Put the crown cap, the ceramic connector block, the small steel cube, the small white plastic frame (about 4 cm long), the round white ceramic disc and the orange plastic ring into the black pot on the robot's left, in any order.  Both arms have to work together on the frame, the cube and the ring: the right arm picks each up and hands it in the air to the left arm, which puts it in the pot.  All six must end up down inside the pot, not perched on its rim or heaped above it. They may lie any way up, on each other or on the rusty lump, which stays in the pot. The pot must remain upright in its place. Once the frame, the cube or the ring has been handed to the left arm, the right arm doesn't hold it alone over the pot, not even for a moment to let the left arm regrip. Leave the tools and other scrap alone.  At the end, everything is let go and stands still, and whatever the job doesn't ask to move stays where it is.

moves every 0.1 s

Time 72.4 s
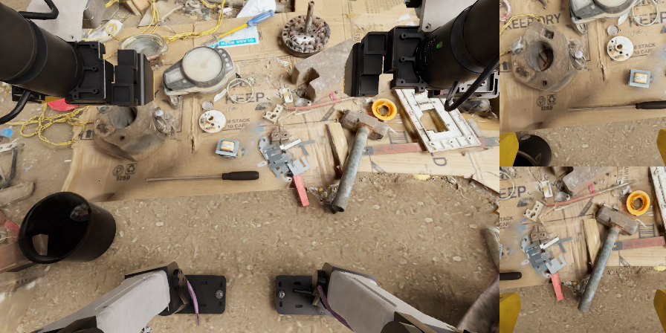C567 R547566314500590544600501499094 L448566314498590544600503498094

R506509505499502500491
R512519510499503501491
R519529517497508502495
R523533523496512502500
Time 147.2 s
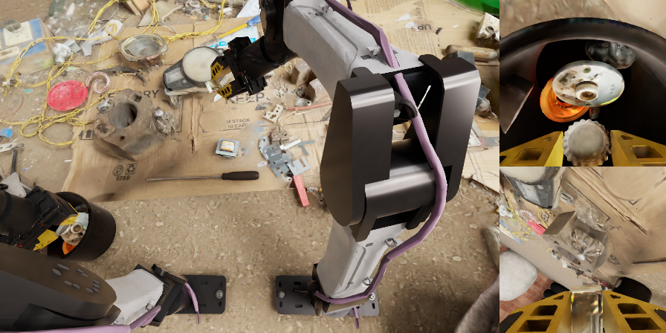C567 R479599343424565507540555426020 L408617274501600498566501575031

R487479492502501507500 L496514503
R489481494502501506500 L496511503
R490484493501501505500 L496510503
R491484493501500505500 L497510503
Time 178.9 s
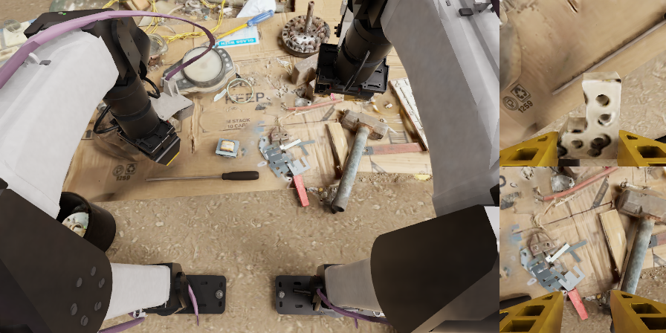C567 R536590329504597524598500482033 L452607310494600494583502444037

L464490465498505501500
L472491471499504501500
L474491470499506502500
L473491469499506501500
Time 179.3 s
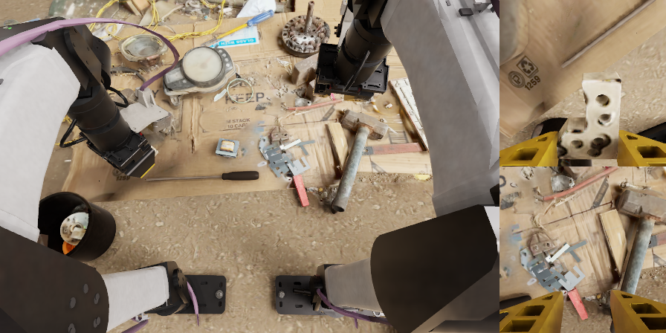C567 R536590329504597524598500482033 L441606302493599493582502442037

L466491465498505501500
L474492470499504501500
L476492470498506501500
L475492469498507501500
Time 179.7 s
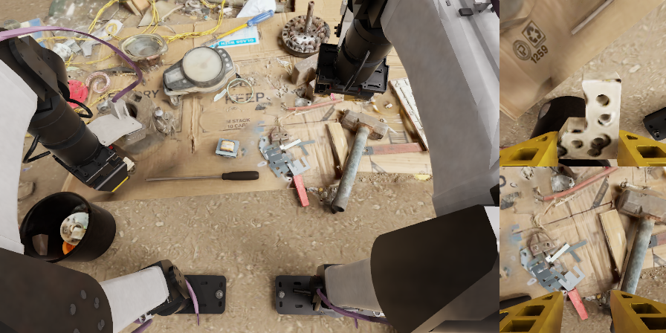C567 R536590329504597524598500482033 L430604296492599492581502441037

L469491465498506501500
L477492471499505501500
L478493472499507501500
L476493471499507501500
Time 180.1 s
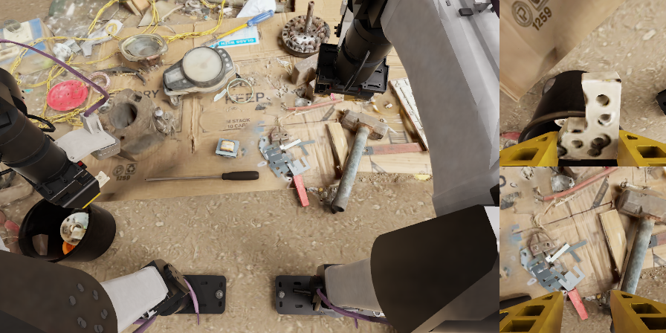C567 R536590329504597524598500482033 L420604288492599490580501439037

L470493468499506502500
L478493475500505502500
L479501479500507502500
L477509479501506502500
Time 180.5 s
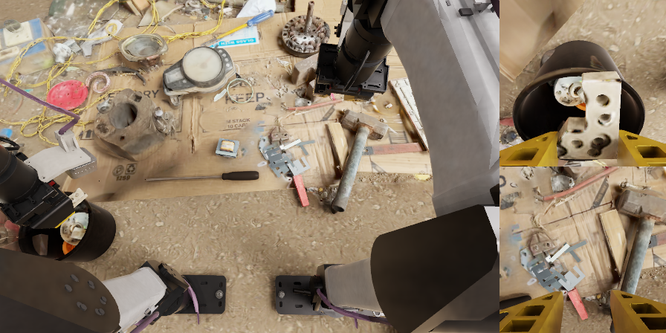C567 R536590329504597524598500482033 L412604281491599489578500437037

L474516477501505502500
L482514481500504502500
L490517491500505502500
L496518497501504502500
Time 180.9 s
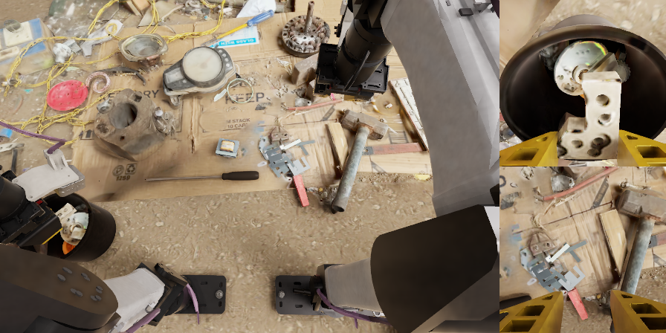C567 R536590329504597524598500482033 L406608276490599489577500436037

L498521497
L498518497
L497515497
L498511497
